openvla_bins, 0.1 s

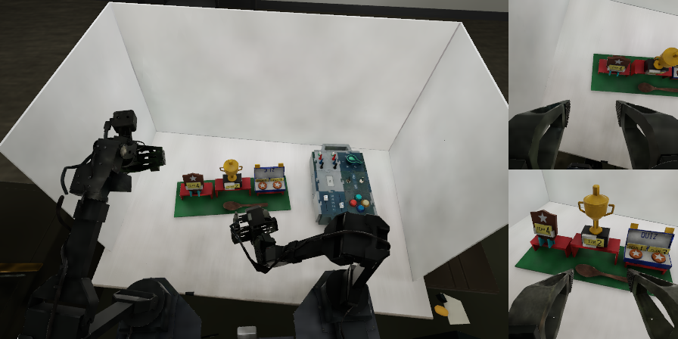R -25 145 968, -29 -51 81, 95 -23 19, 65. L -299 -10 768, -8 14 99, 99 -11 10, 51. Camera 1059, 1 -57 -82

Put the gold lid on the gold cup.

128 129 128 128 128 128 254 128 128 128 128 128 128 193
